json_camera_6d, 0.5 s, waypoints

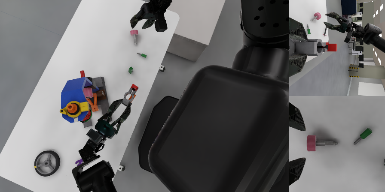R -37 -373 971, -47 22 85, -85 14 -50, 60. L -80 29 773, 55 -77 33, 83 55 -9, 26. Camera 958, 0 -18 -98
{"right": {"position": [-0.037, -0.373, 0.971], "rotation": [0.229, 0.965, -0.125, -0.852, 0.137, -0.505], "gripper": 0.060}, "left": {"position": [-0.080, 0.029, 0.773], "rotation": [0.114, -0.326, -0.938, 0.828, 0.553, -0.091], "gripper": 0.026}}

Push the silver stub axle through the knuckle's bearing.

{"right": {"position": [-0.058, -0.360, 1.012], "rotation": [0.234, 0.964, -0.127, -0.846, 0.137, -0.516], "gripper": 0.061}, "left": {"position": [-0.080, 0.029, 0.773], "rotation": [0.114, -0.326, -0.938, 0.829, 0.552, -0.091], "gripper": 0.000}}
